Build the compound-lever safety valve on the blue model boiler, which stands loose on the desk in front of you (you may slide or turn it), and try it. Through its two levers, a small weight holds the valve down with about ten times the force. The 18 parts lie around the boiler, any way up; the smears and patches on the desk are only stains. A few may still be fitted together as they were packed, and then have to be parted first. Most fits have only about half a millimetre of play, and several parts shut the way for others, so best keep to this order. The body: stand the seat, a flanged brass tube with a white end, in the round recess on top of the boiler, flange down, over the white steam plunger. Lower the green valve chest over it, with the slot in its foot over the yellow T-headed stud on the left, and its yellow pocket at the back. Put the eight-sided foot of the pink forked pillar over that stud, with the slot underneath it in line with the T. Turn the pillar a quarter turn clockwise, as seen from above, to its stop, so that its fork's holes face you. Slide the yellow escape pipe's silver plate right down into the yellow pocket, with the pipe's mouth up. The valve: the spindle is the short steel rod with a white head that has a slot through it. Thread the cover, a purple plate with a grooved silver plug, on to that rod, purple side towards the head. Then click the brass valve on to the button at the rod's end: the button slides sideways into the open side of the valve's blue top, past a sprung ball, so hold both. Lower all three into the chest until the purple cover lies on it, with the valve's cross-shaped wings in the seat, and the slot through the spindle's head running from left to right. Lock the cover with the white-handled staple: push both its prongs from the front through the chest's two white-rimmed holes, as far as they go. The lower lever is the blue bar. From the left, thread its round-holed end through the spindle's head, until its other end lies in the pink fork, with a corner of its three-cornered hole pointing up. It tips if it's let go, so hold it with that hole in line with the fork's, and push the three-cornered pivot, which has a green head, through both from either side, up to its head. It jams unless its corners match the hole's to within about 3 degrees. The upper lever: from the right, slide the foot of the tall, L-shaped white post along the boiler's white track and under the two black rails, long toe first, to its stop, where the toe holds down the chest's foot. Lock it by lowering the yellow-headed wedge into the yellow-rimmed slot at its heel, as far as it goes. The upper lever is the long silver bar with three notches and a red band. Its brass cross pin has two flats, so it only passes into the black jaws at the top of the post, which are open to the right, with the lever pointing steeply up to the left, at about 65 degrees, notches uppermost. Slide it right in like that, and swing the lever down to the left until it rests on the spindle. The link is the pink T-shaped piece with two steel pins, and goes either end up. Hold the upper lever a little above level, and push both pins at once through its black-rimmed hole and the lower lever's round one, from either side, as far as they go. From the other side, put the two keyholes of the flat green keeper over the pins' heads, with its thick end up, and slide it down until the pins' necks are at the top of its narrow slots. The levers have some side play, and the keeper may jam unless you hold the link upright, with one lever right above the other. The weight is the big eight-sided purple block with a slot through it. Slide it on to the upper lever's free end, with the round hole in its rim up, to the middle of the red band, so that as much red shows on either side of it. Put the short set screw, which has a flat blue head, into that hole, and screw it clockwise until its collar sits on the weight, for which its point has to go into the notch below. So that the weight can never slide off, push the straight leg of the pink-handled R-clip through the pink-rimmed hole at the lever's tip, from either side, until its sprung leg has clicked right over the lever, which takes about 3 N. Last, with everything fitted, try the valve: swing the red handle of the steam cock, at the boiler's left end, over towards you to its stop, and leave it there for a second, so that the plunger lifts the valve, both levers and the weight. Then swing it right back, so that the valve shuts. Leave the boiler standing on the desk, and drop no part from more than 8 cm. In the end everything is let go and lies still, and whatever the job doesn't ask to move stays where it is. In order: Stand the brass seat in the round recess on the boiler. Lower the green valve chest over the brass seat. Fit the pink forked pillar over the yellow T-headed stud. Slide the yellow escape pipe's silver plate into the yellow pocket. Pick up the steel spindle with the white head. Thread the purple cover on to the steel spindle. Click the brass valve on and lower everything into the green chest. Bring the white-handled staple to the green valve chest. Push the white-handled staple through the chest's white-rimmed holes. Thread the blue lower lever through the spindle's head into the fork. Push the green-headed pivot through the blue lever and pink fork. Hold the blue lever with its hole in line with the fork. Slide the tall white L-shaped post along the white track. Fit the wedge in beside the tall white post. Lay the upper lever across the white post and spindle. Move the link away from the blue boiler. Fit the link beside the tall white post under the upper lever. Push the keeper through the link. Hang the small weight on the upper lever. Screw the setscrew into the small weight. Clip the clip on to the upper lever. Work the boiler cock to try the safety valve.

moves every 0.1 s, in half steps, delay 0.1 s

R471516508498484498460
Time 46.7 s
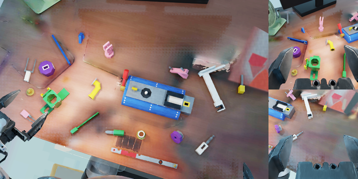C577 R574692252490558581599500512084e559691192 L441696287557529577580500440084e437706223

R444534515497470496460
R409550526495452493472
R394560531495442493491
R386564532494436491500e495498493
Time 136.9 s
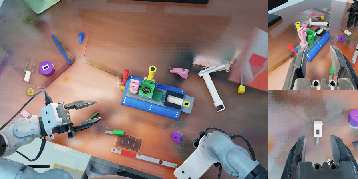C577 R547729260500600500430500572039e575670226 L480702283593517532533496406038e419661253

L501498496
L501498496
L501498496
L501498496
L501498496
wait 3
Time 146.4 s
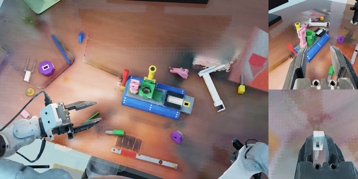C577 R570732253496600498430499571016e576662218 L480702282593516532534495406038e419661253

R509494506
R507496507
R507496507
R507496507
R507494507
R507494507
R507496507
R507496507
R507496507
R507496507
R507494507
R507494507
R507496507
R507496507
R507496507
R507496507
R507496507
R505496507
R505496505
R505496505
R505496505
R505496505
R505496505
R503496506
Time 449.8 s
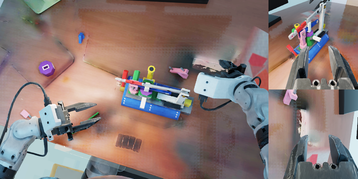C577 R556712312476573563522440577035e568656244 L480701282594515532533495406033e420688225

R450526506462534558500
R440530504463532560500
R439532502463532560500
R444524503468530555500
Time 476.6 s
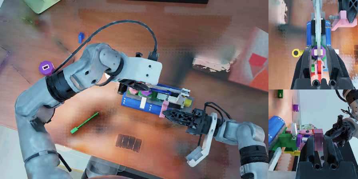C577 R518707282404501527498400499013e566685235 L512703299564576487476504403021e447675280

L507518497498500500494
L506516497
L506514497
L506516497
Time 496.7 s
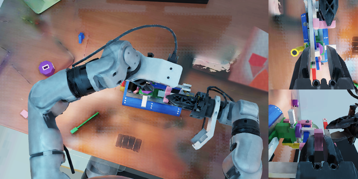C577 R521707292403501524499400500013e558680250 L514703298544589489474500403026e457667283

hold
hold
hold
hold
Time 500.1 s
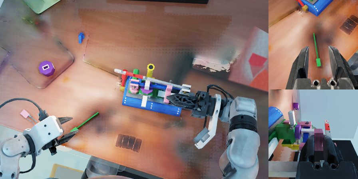C577 R521707291402502520498400500014e556679252 L461720275570556545552502415032e427690211

L446592455502482487500
L471556467498492492500
L490526478
L503506485
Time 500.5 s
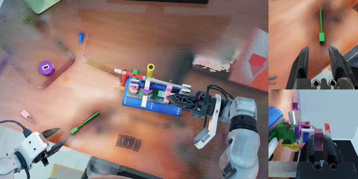C577 R521707291402502520498400500014e556679252 L452733271568549554562501422032e435695206

L506502487
L506502489
L506502489
L506502489
L506502487
L506502487
L506500489
L506502489
L506502489
L506502489
L506502487
L506502487
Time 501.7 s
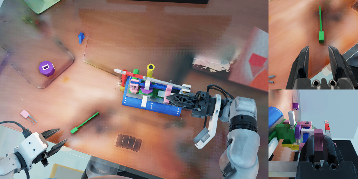C577 R521707291402502520498400500014e556679252 L452733271568549554562501421032e435695206

L504500491
L504500491
L504500491
L502500491
L502500491
L504500491
L502500491
L502500491
L502500491
L502500491
L509504496
L515508503
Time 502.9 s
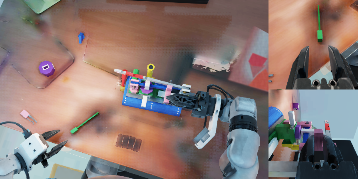C577 R521707291402502520498400500014e556679252 L452734270569550553561500421032e434695206

L518510507
L516512507
L515512505
L513510506
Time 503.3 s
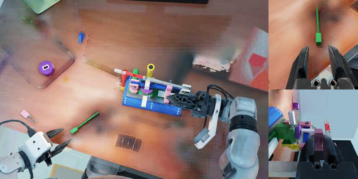C577 R521707291402502520498400500014e556679252 L455735271569549552561499420032e435696207

L511510506
L511508506
L511508504
L509508502
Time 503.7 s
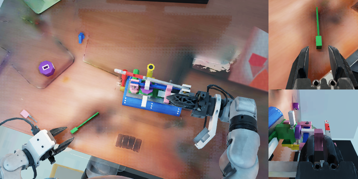C577 R521707291402502520498400500014e556679252 L456736272569549552560500420032e435697208

L511508504
L511508504
L509508504
L509508502
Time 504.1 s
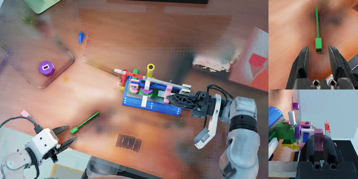C577 R521707291402502520498400500014e556679252 L458737273569549552560500420032e436698208

L509508504
L509508504
L509508504
L509508502
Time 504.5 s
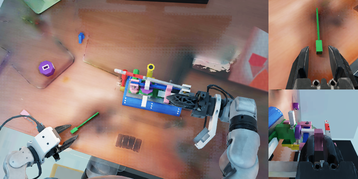C577 R521707291402502520498400500014e556679252 L459738274569549552560500420032e436699209

L508506500500500500468
L506504501500500500468
L504502499500500500482
L504502499500500500492
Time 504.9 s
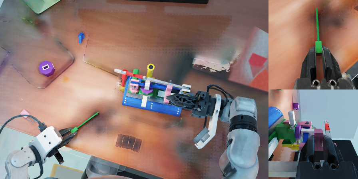C577 R521707291402502520498400500014e556679252 L460739275569550552561500420009e436699210

L502502500500500500492
L502502500500500500492
hold
hold
hold
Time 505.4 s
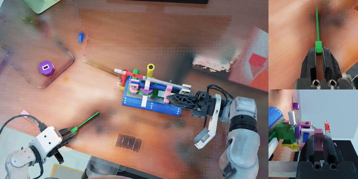C577 R521707291402502520498400500014e556679252 L460739275569549553561500420010e436699209

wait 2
L502468498
L502434498
L502390502
L503366506
L505356505
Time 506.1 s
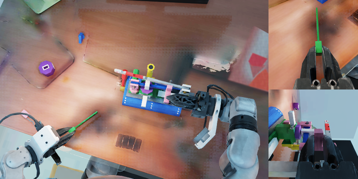C577 R521707291402502520498400500014e556679252 L460731274569551552561499420010e434695207

L505354503
L502354502
L502356500
L502358498
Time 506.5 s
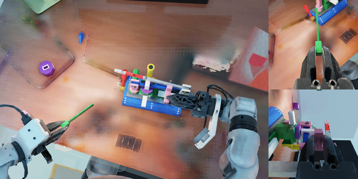C577 R521707291402502520498400500014e556679252 L459706275569550552561500420010e427686206

L500358498
L499374496
L496386499
L494426503503496495492
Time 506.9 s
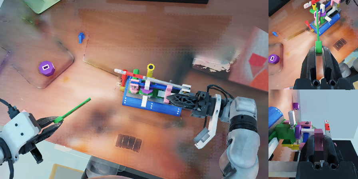C577 R521707291402502520498400500014e556679252 L460681274569552551559500419010e419673212

L495460505503496495492
L495482505503496495492
L494490503
L494492503
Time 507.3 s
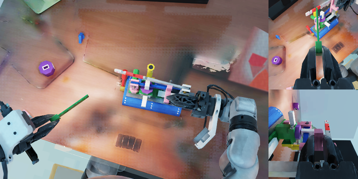C577 R521707291402502520498400500014e556679252 L460675274569550551560499420010e418669213

L494492503
L495492505
L495492505
L494492503
L494492503
L494492503
L495492505
L495492505
L496494503
L498494502
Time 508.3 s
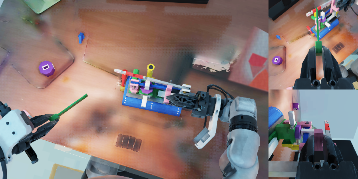C577 R521707291402502520498400500014e556679252 L460675274569550552560499420010e418669213

L498494502
L496496503
L496496503
L496496503
L496496503
L496496503
L496496503
L496496503
L496496503
L498496502
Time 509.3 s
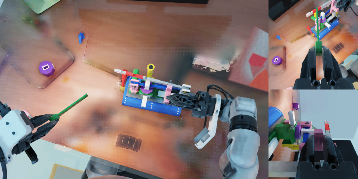C577 R521707291402502520498400500014e556679252 L460675274569550552560499420010e418669213

L498496502e500500500
L495498507504498499492e500502502
L492496512506496499492e498506502
L487496519508494498492e499512504
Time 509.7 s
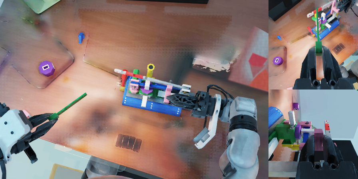C577 R521707291402502520498400500014e556679252 L460674274569549553561499420010e418669213

L483496526509490496492e499514506
L476496533511486496492e500518508
L473496540513484495492e500522510
L468498545515482495492e500526512
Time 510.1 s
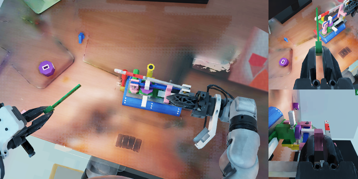C577 R521707291402502520498400500014e556679252 L457673279567544560565503424010e418672215

L464500548515480495492e501528514
L461502552517478495492e501530516
L460504557517478495492e502532520
L459506559517476495492e503532524
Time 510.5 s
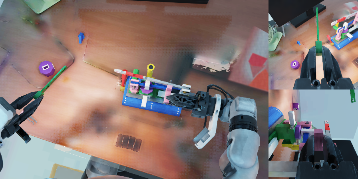C577 R521707291402502520498400500014e556679252 L450673288561535571574507433010e418677217

L457508561515476495492e503534528
L458514565516476497492e504534530
L460516567516476499492e507536533
L467520570514476499492e509536537
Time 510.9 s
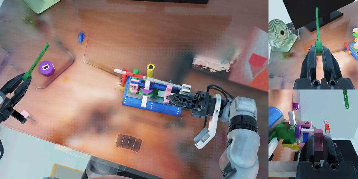C577 R521707291402502520498400500014e556679252 L444674297552526581582510444010e418683222

L473522570515476501492e510536543
L480524573515478503492e513534544
L488524576514480508492e513532548
L499520578514482511492e517528554
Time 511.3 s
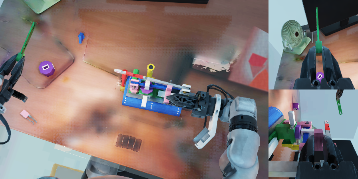C577 R521707291402502520498400500014e556679252 L437678312538517591591513460010e421690230

L511516577517484513492e519524557
L523512577518486517492e522522559
L537504576520490520492e524518561
L551494574523492526492e527512564
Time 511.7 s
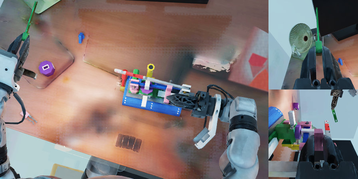C577 R521707291402502520498400500014e556679252 L438682326527511596593522471010e424695240

L562484569526496530492e529508566
L578470564531498533492e531502567
L591460560536500536492e533496567
L603444549542504539492e533490567
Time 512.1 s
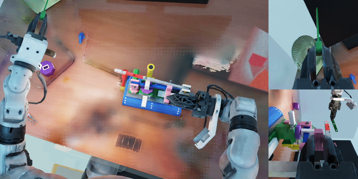C577 R521707291402502520498400500014e556679252 L449680338523502597589540479010e430696252

L616432539547506542492e535484566
L627420524552508545492e537478564
L640414509556512546492e539472562
L647406492564516547492e540466559
